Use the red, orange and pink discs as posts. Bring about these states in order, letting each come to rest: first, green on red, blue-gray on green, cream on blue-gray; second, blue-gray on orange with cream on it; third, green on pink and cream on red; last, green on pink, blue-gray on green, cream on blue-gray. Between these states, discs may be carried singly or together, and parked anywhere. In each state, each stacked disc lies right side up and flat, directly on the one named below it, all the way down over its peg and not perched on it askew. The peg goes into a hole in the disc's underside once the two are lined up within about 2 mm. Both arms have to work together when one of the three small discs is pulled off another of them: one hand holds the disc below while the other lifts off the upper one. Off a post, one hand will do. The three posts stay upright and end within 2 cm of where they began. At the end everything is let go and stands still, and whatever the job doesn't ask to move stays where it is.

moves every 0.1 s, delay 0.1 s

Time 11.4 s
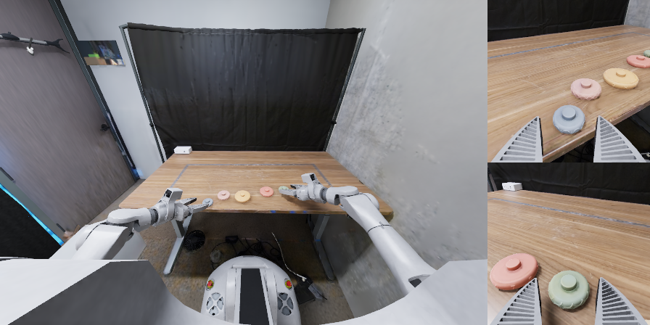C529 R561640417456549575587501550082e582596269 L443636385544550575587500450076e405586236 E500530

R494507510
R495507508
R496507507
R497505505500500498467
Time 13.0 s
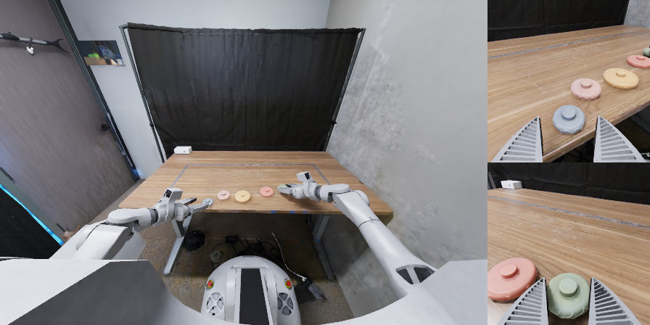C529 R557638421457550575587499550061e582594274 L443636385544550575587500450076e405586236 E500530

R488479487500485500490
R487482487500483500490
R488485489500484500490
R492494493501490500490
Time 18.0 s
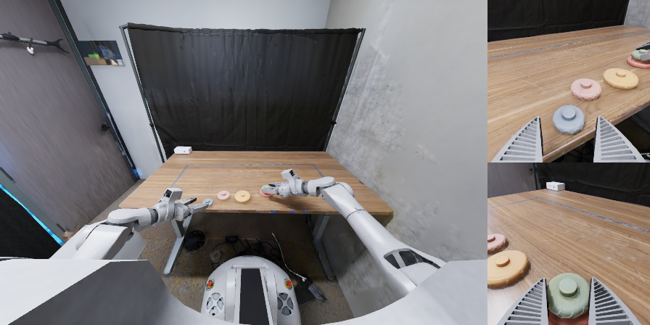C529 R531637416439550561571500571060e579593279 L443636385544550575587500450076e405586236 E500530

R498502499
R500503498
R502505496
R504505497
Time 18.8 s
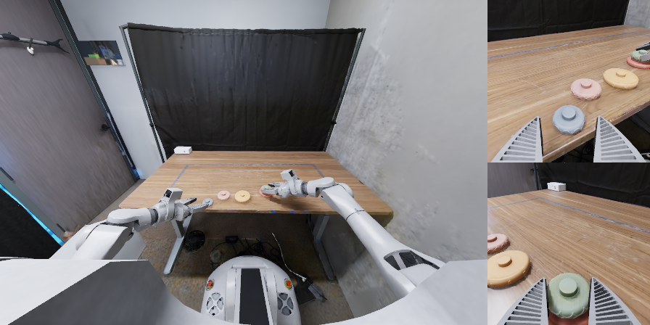C529 R531638415439550561571500571060e579593278 L443636385544550575587500450076e405586236 E500530

R501503501
R501502501
R501502501
R501502500
R501502500
R501502501
R501502501
R501502500
R501502500
R500500500500500500523
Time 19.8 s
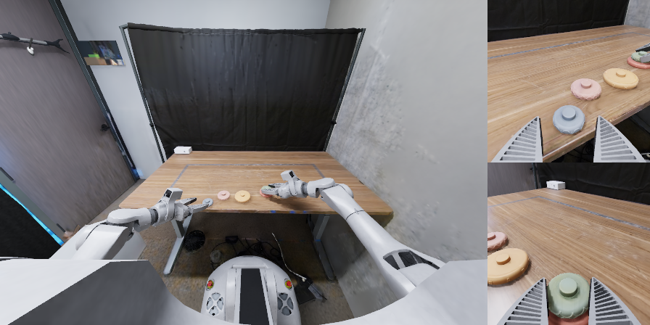C529 R531639416439550561571500571060e579593279 L443636385544550575587500450076e405586236 E500530

R500498500500500500523
R505491496500500500515
R510485491
R528485489500504500500 L502503504
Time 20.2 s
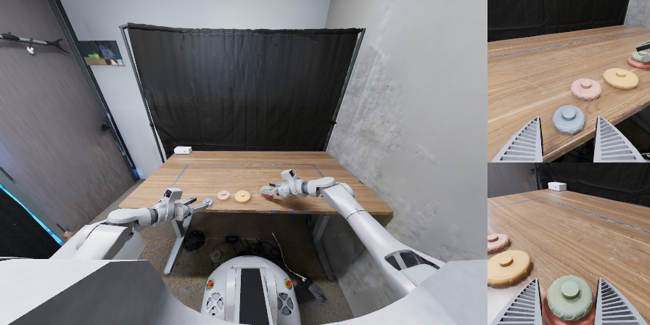C529 R531636415438550561570499571081e580593277 L443636385544550575587500450076e405586236 E500530

R540488487499507500500 L505505508
R554497488499511500496 L507507514
R563502491499514500500 L508508518
R566506490498514500495 L507507517
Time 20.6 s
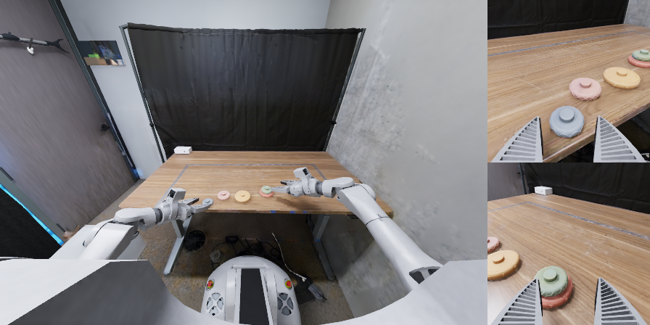C529 R548630411446549568578499563078e585594270 L446639388544550574586499450076e405587240 E500530

R566505490499514500500 L505505515
R566505491499514500495 L504506512
R564505490498514500500 L504506511
R556505492499513500500 L503506509
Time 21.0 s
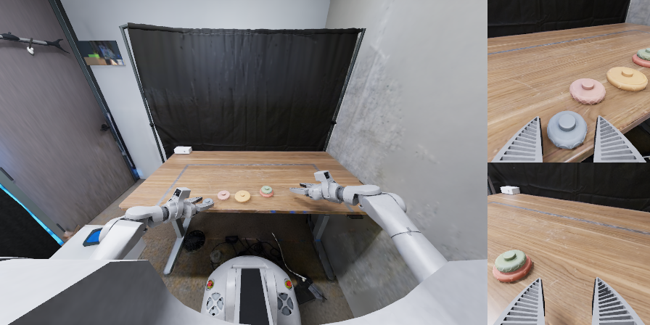C529 R575631409460549577589499546071e589595262 L448642393544550575586499450076e407589244 E500530

R547505493499511500500 L503505508
R529510495499507500500 L501503505500500501466
R517513496499503500500 L500500503500500501466
R510509498 L499500502500500501484
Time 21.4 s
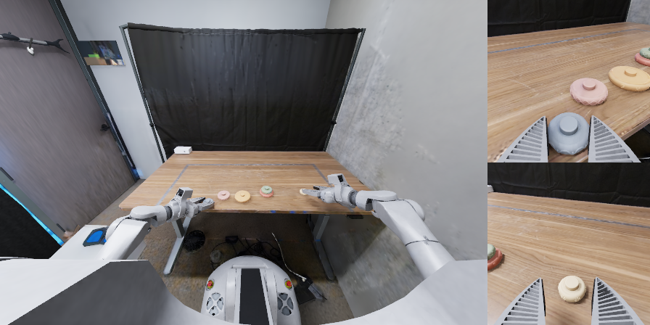C529 R590633406470550581594500535070e589596258 L449643395544550575586500450057e407589247 E500530

R506502499 L499501501500500500486
R504499500 L499499501500500500487
R504499500 L500495501500500500488
R504499500 L503486501
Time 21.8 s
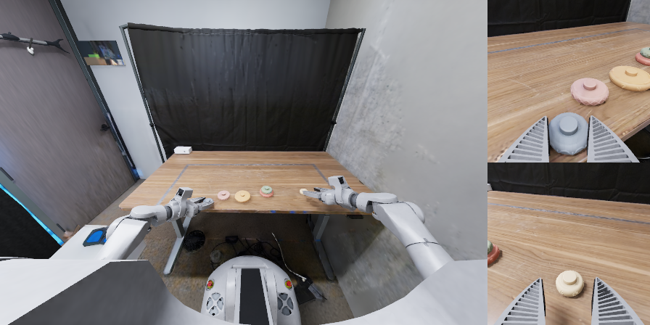C529 R591635406470550581594500535070e589596258 L449643395544550575586500450055e407589247 E500530

R504499500 L507479501
R503499500 L524480505
R502500500 L538485508
L552487510
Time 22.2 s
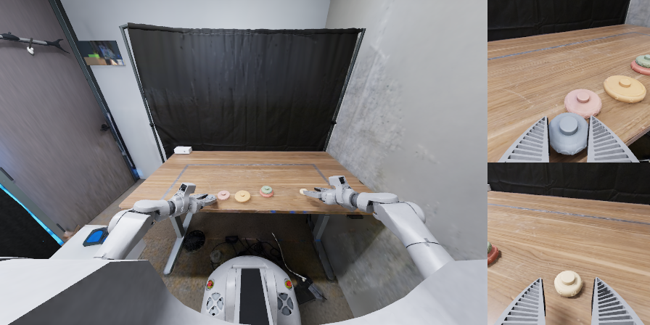C529 R592635406470550581594500534070e589596258 L456637396544550574586500449055e409590249 E500530

L557486512
L560485513
L559485514
L560485513
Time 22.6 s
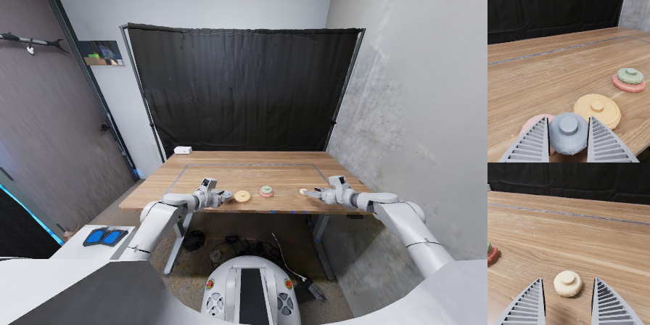C529 R592635406470550581594500534070e589596258 L479634400544551574586500449055e418594257 E500530

L560485513
L559484514
L557487514
L549489512
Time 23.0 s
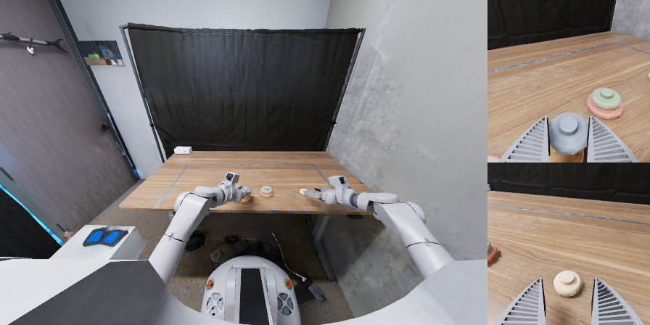C529 R592635406471550581594500534070e589596258 L504629404544550574586500449055e431597267 E500530

L542491510
L526500507
L515508504
L505506503
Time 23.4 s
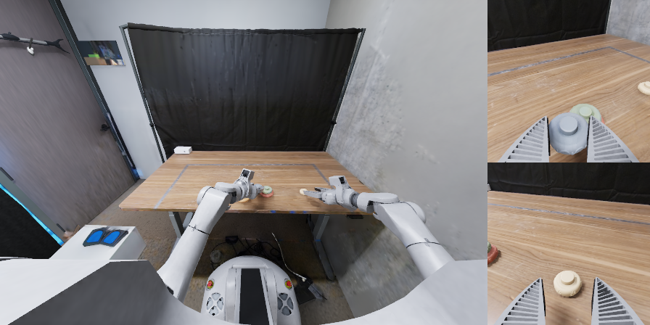C529 R592635406471550581594500534070e589596258 L519629407544550574586499449055e441597273 E500530

L502501501
hold
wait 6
L507500504
L514500508
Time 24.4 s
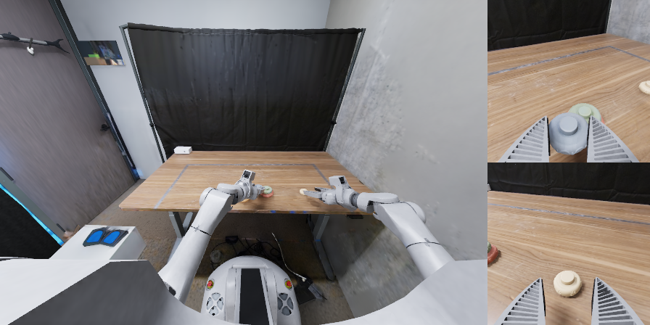C529 R592635406471550581594500534070e589596258 L520630408544550575586500450055e443597274 E500530

L522499514
L527499517
L525499515
L520499513
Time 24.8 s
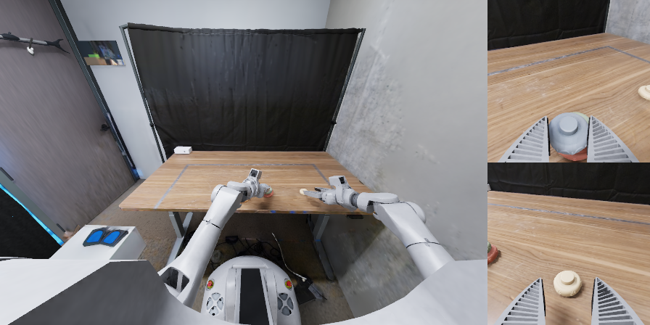C529 R592635406471550581594500534070e589596258 L529630412544550574586500450055e447595279 E500530

L511501509
L506501505
L502502502
L501502501
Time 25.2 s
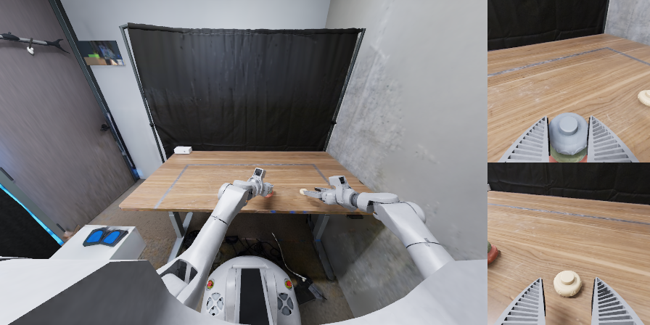C529 R592635406471550581594500534070e589596258 L533631415544550575586500450055e450594282 E500530

L500503501
L500504501
L500504500
L500504500
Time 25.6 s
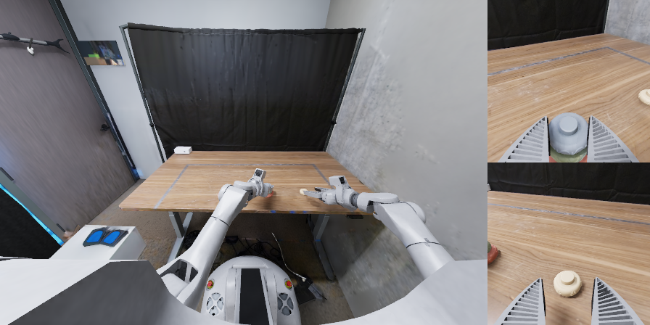C529 R592635406471550581594500534070e589596258 L533632415544550575586500450055e451594282 E500530

L500506500
L499507500
L499507499e495499502
L499508498e495499502
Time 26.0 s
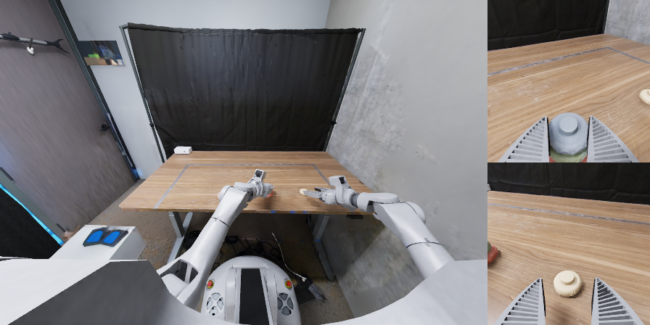C529 R592635406471550581594500534070e589596258 L533633416544549575586500450055e450594282 E500530

L499508498
L499507498
L500504498
L500503499
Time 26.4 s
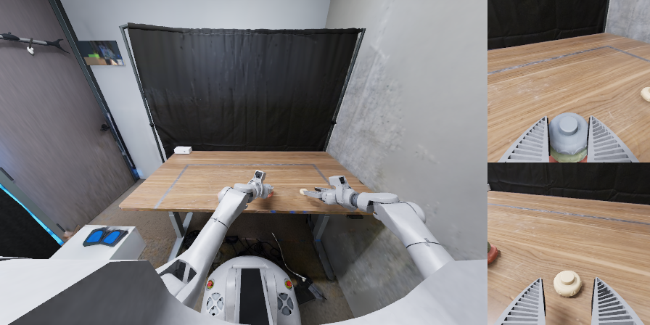C529 R592635406471550581594500534070e589596258 L533634416544549575586500450055e449594282 E500530

L500503499
L500502499
L500502499
L500502499
L500502499
L500502499
L500500499499500500522
L500499500499500500522
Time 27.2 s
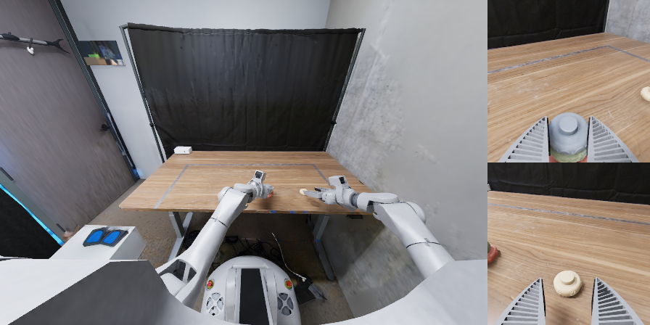C529 R592635406471550581594500534070e589596258 L533635415544550575586500450058e449594282 E500530

L497491495500500500515
L495480492
R498503504 L487478489498503502500
R497505508 L481478488496507505500
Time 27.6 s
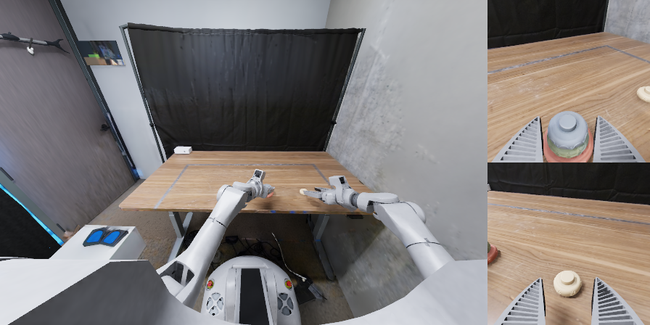C529 R593635406471550581594500534070e589596258 L532632412544552573586499449075e447593283 E500530

R492508513 L473476493493512509500
R491510517 L469477496490515511500
R491509516 L464475501490516512500
R493507514 L462475503490516513500
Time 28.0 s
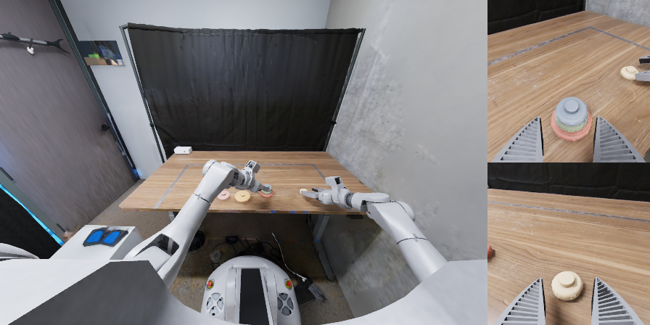C529 R591639411471551581594500534070e588596262 L523626406550567555574500433075e436583295 E500530

R494506511 L463478506491513512500
R495506510 L467477509494510509500
R495506509 L477482508496507506500
R495506508 L483485508498505505500
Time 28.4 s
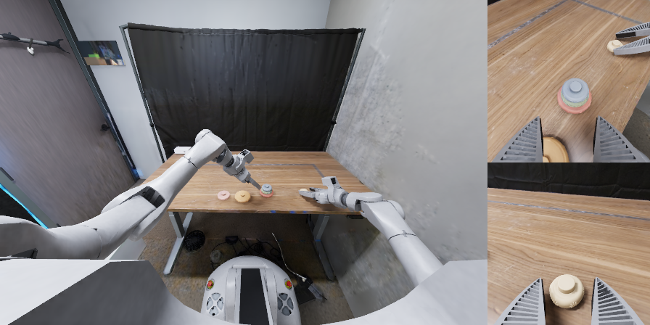C529 R590642414471551581594500534070e586595266 L512621404548580535560499420075e424561313 E500530

R495503506501500500465 L494489506500503502500
R496501503501500500465 L499491506
R497500501500500500485 L502495502
R497501501500500500488 L503496502
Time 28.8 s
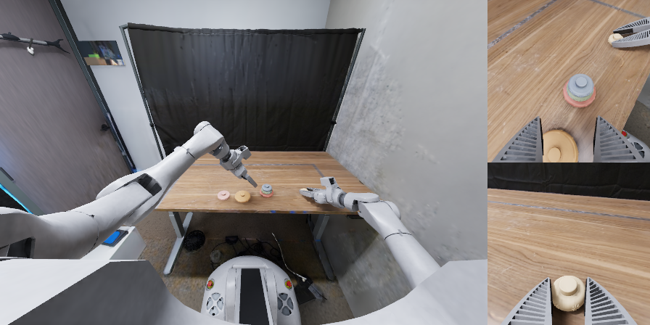C529 R589643416471550582594500534047e585595267 L508619405546583532558500418075e422554316 E500530

R497501501500500500489 L503496502
R497501501500500500489 L503496502
L503497501
L502498501
R499498500 L501498500
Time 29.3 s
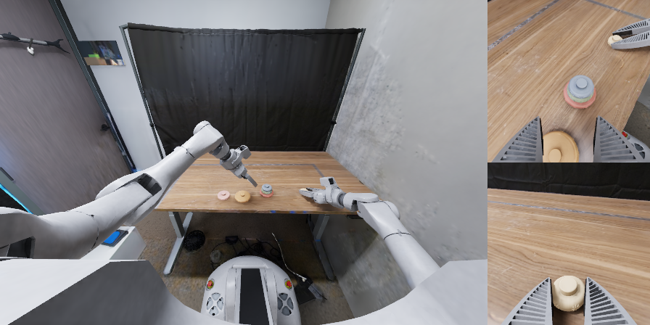C529 R589643416471550582594500534046e585595267 L508619406547582533558500418075e422554316 E500530

R499495500
R498487499
R497481498 Le497495501
R485478496 Le497494501
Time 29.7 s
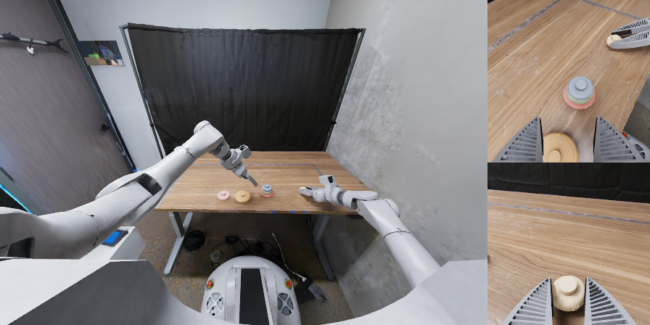C529 R587640416470550582594499535046e585596267 L509618405547582532557500418075e422554316 E500530

R472479494 L497500503
R457479491
R447480489
R446480488
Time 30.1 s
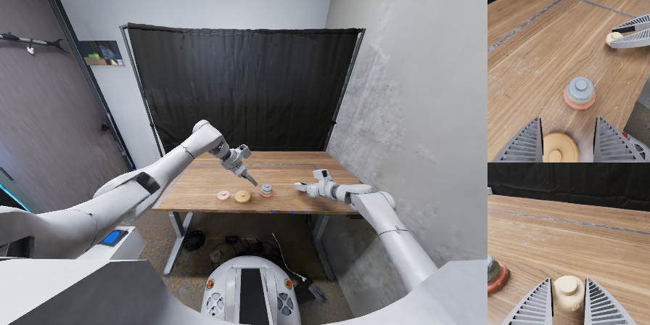C529 R574630415471549582594499534046e581597264 L509618406547582533557500418075e421553316 E500530

R448481489
R456485490
R464487492
R478498495
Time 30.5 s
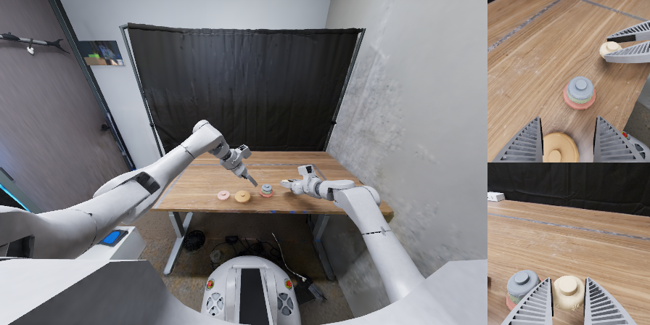C529 R553622411471550582594499534046e573600262 L509618406547582533557500418075e421552316 E500530

R487507497 Le497494501
R495507498 Le497494501
R498503499 L497498503
hold
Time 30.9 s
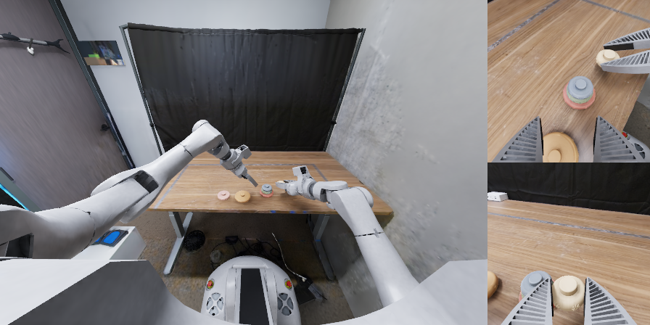C529 R550624410471550582594500534046e570600261 L509618406547582533557500418075e421551316 E500530

hold
hold
hold
hold
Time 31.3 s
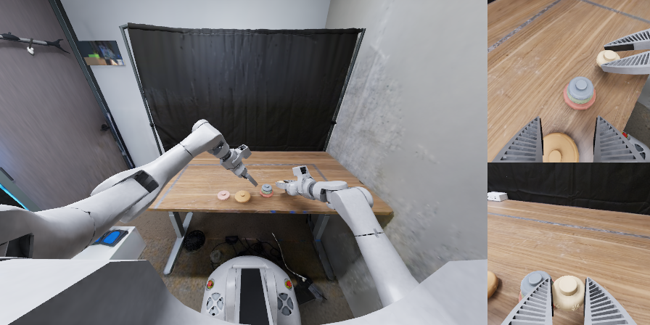C529 R550624410471550582594500534046e570600261 L509618406547582533557500418075e421551316 E500530

hold
hold
R493501501
R485501503
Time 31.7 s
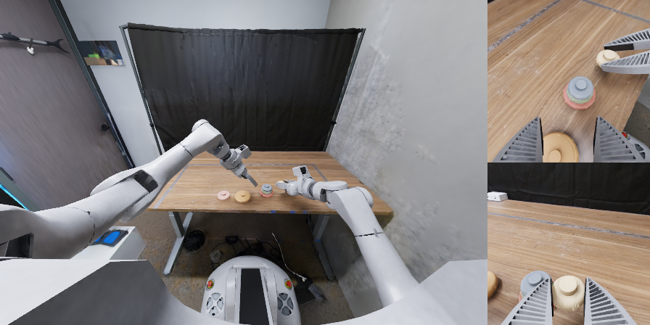C529 R549624410471550582594499534046e569600262 L509618406547582533557500418075e420551316 E500530

R475500507
R470499509
R469500509
R471500509
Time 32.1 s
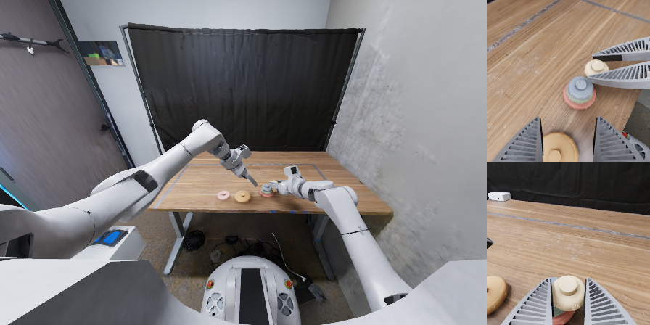C529 R539625412471550582594499534046e565600263 L509618406547582533557500418075e420551316 E500530

R481504506
R489508504
R496504503
R499500502
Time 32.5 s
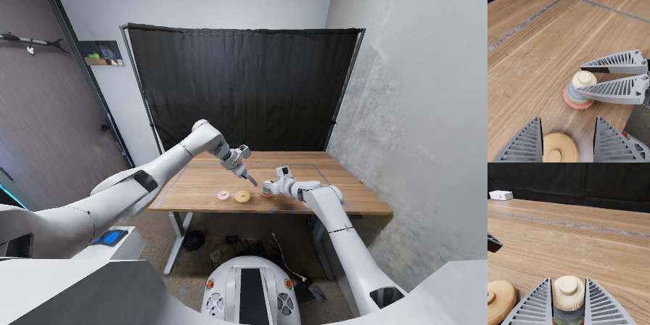C529 R532627414471550581594500534046e560600265 L509618406547582533557500418075e420551316 E500530

R501498502
R501498501
R501497501
R501498501
R501498501
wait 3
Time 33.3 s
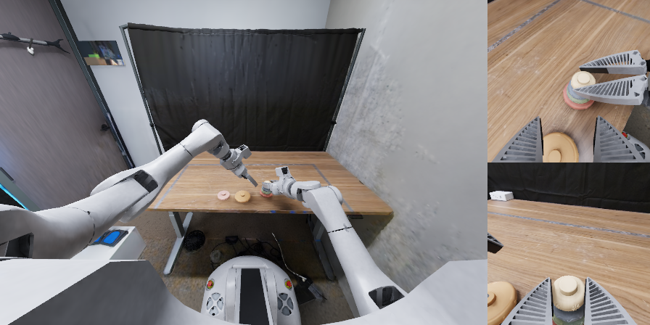C529 R531627415471550582594500534046e560600265 L509618406547582533557500418075e420551316 E500530

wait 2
R500502500
R500504500
R500505500
R500506500
R500507499
R500508499
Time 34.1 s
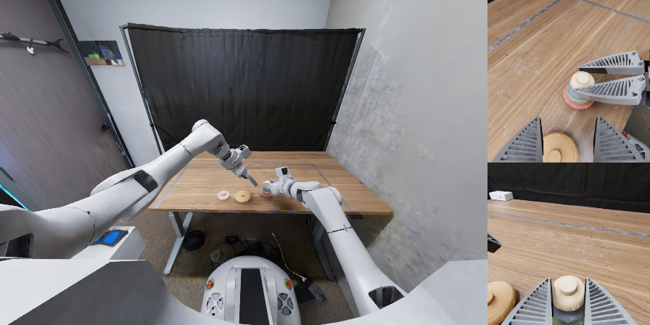C529 R531628415471549582594500534046e560600265 L509618406547582533557500418075e420551316 E500530

R500508499
R500509498
R500508498
R500506498
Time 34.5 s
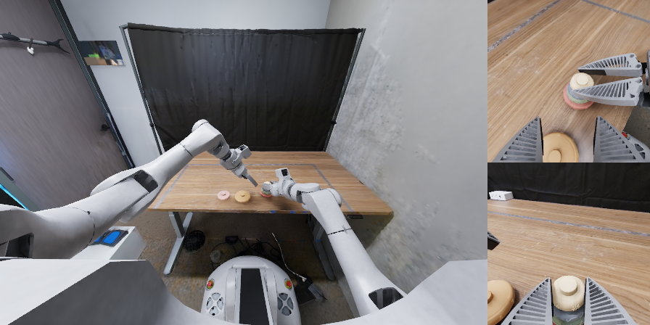C529 R531629415471549582594500534046e560600264 L509618406547582533557500418075e420551316 E500530

R500505498
R500504498
R500504498
R500504498
R500504498
R500503499
R500503499
R500503499
R500500500499500500523
R500498500499500500523
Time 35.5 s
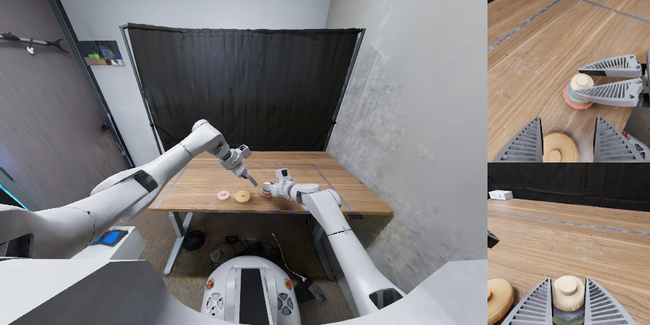C529 R532630415471549582594500534050e560600263 L509618406547582533557500418075e420551316 E500530

R502498498502498501517
R503497496505495503500
R507500491507491505506 L508501502
R510502487509488506505 L516502504
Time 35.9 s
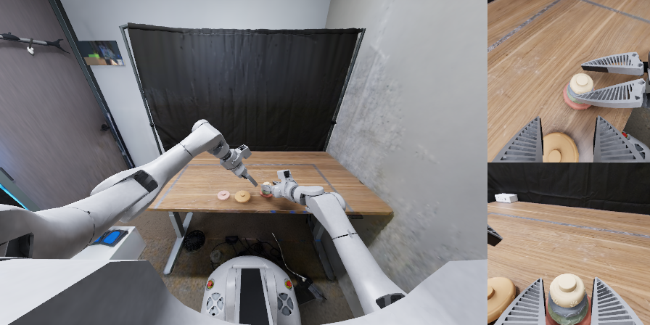C529 R532630414465545582592500539070e564600261 L509618406547582533557500418075e421551317 E500530

R514503485511486506508 L529502507e521492512
R514504483513484507506 L536502511e528490514
R512504487512486506506 L538500512
R511503491510489505500 L538502510
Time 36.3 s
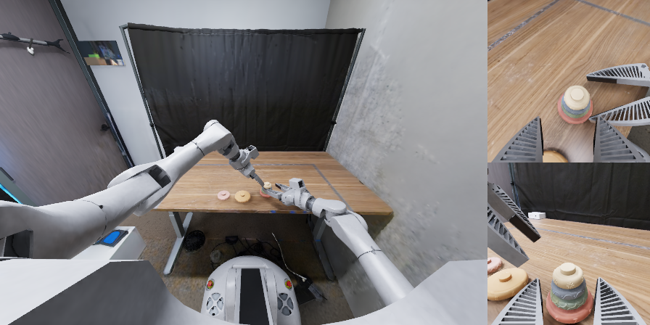C529 R536631407445528578582501557079e574600256 L520620409547582533558500418075e429549320 E500530

R508503495506494504500 L525506506
R508505498503498502500 L514509503
R504502500 L505507502
R502496502 L502504500
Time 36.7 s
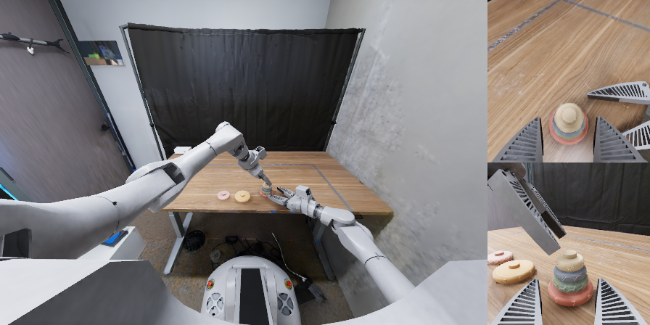C529 R539635404438521575577500564081e576600258 L529623411547582533557500418075e437548323 E500530

R501493502
R501494502
R501494502
R501494502
R501496501
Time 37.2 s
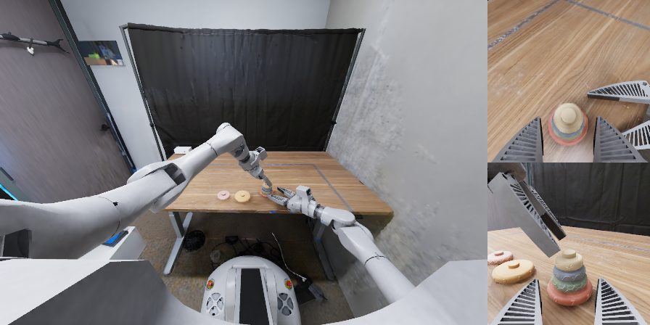C529 R539635405438521575577500564081e576600258 L529623411547582533557500418075e437548323 E500530

R500497501
R500498501
hold
hold
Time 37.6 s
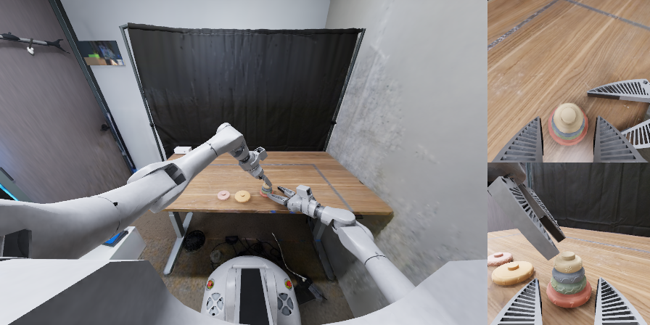C529 R539634405438520575577500564081e576600259 L529623411547582533557500418075e438548323 E500530

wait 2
R497501504 L502504502
R493503508 L504509503
R487507512 L507514504
R484509516 L508518505
